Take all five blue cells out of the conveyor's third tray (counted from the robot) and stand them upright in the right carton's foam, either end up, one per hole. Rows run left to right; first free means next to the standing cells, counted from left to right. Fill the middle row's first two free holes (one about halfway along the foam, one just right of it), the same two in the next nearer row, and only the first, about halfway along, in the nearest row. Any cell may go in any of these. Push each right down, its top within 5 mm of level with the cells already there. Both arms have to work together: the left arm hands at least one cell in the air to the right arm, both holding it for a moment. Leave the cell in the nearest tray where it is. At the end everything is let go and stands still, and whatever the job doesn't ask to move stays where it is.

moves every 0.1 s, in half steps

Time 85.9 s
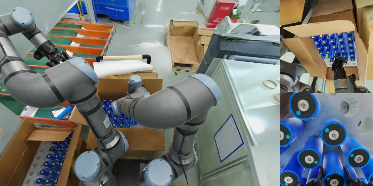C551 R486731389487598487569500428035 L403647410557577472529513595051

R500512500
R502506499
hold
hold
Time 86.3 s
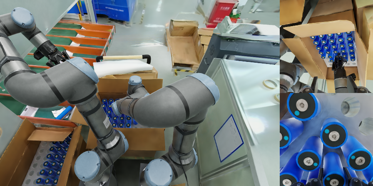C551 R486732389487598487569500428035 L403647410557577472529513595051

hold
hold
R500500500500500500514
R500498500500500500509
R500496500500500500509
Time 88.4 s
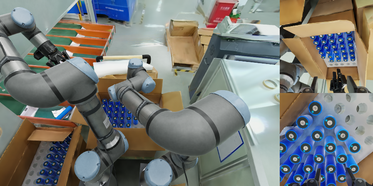C551 R486700389487598487569500428044 L403647410557577472529513595051

R500496500
hold
hold
hold
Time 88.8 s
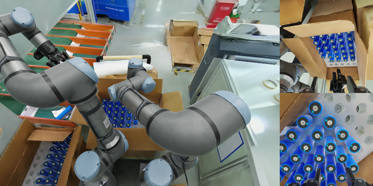C551 R486700389487598487569500428044 L403647410557577472529513595051

hold
hold
hold
hold
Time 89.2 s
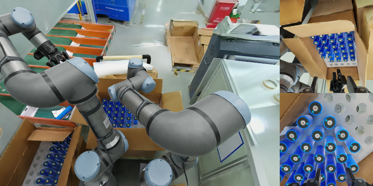C551 R486700389487598487569500428044 L403647410557577472529513595051

hold
hold
hold
hold
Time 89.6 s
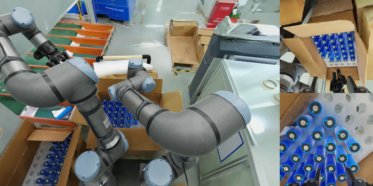C551 R486700389487598487569500428044 L403647410557577472529513595051

hold
hold
hold
hold
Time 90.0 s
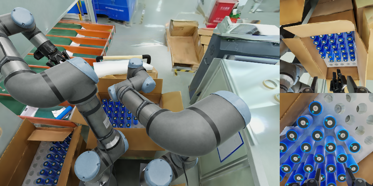C551 R486700389487598487569500428044 L403647410557577472529513595051

done
